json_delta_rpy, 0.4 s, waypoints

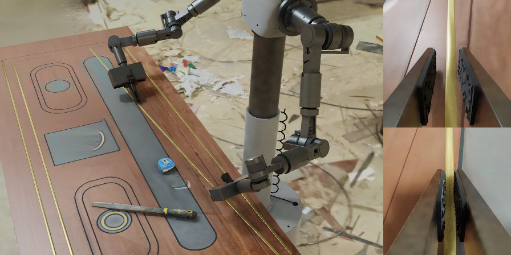R 541 -248 19, -9 76 -64, 99 12 0, 6. L 452 470 17, 12 -76 -64, -99 -15 -1, 18. Base. Camera 1133 1839 1370, -32 -76 -57, -92 38 0

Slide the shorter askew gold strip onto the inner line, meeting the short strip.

{"right": {"position": {"x": 0.4, "y": -14.6, "z": -0.4}, "rotation": {"roll": 0.2, "pitch": 0.2, "yaw": -0.3}}, "left": {"rotation": {"roll": 0.0, "pitch": -0.1, "yaw": -0.4}}}
